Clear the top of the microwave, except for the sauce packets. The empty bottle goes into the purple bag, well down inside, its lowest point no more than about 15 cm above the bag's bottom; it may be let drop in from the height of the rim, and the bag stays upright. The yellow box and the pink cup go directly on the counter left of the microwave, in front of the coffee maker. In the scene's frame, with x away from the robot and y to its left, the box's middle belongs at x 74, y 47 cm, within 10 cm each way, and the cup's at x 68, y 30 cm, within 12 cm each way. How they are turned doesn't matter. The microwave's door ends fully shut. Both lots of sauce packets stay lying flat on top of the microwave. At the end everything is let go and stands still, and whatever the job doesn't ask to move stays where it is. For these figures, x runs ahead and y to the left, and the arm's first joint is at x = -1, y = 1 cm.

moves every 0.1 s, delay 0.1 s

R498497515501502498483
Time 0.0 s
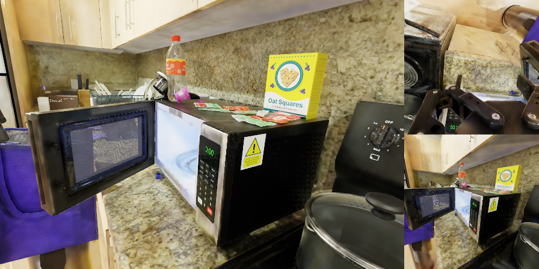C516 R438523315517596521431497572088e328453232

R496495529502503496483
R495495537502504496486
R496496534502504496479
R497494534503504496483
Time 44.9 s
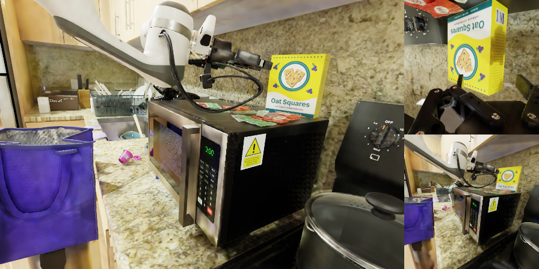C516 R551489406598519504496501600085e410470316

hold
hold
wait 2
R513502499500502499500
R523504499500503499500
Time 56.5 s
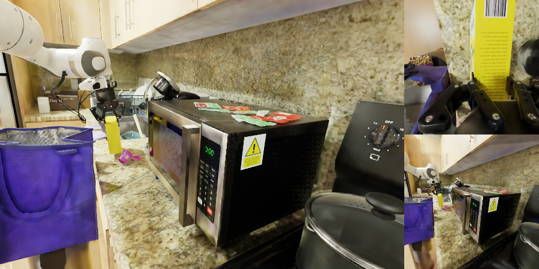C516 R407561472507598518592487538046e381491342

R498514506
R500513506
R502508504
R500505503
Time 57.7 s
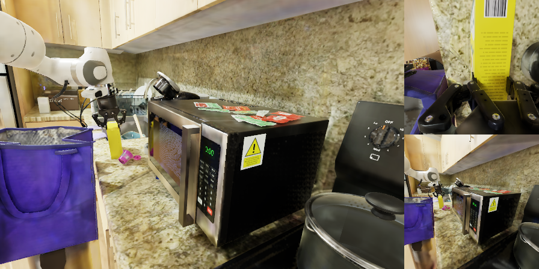C516 R407567474507598518591487538046e381496344

R499507501
R499507501
R499507501
R499507501
R499507501500500501527
R499507501500500501527
R499507501500500501527
R499504501501500501519
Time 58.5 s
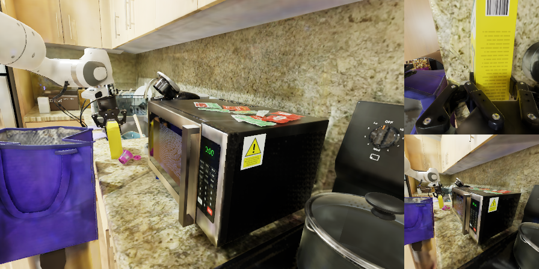C516 R407569474507598518592487538058e381497344

R499499500501500501510
hold
hold
hold
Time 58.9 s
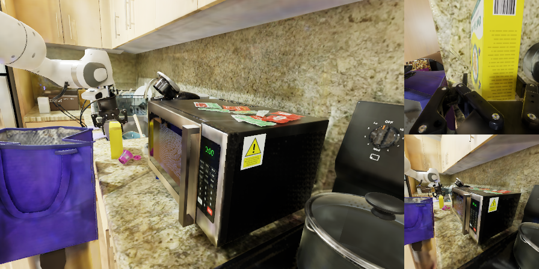C516 R407569474506598519592487538073e381496344

hold
hold
hold
hold
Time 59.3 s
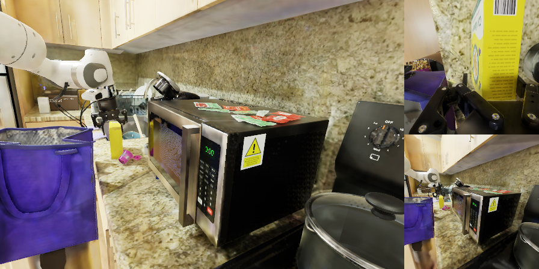C516 R407569474506598519592487538073e381494343

R499482497
R498464493
R497449487
R497451484
R498459485
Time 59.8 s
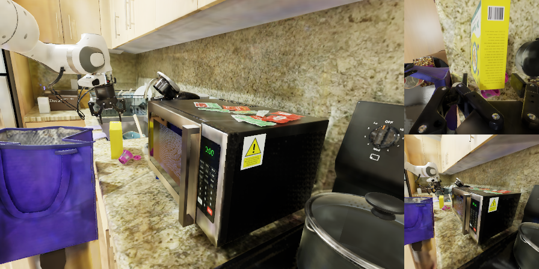C516 R406554471506598519592487538073e380486341

R499462486
R499478491
R500494497e495498500
R501506501e496505504
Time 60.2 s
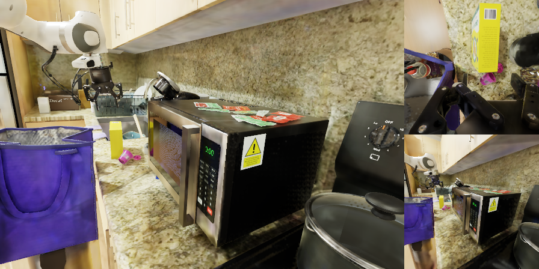C516 R405541467505598519592488538073e380477336

R501502502
R501497500
R502498499
hold
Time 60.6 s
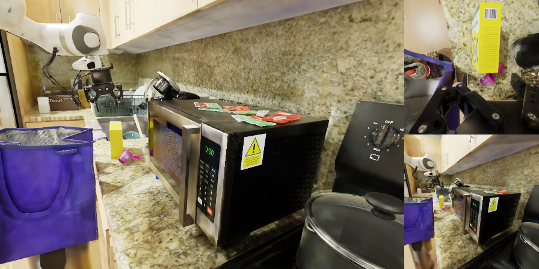C516 R405542467506598519592487538073e379478337

hold
hold
hold
hold
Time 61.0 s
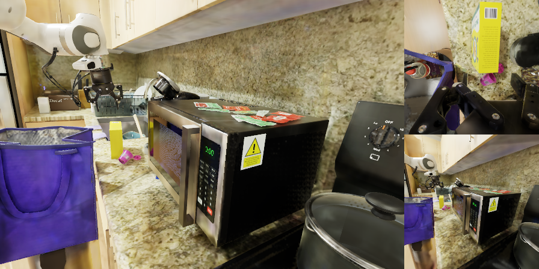C516 R405542467506598519592487538073e379478337

hold
hold
hold
hold
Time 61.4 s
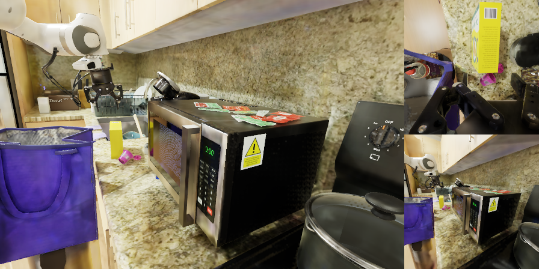C516 R405542467506598519592487538073e379478337

hold
hold
hold
hold
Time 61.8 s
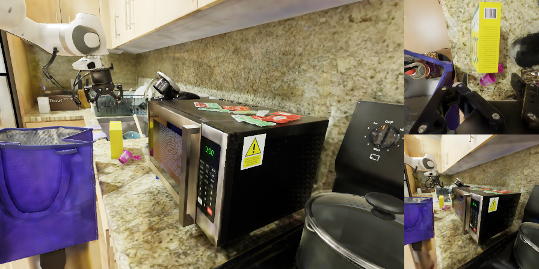C516 R405542467506598519592487538073e379478337

done
